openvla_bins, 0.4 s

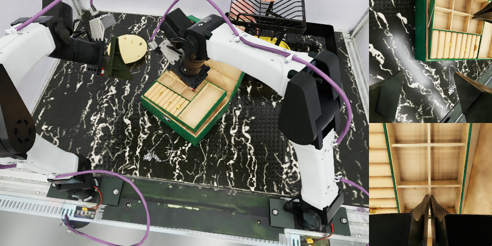R 25 -108 719, -16 18 97, 64 -73 24, 3. L -180 -141 684, 72 3 70, 67 23 -70, 76. Camera 679, 0 -48 -88

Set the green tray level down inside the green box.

130 133 137 129 127 129 0 128 128 128 128 128 128 232
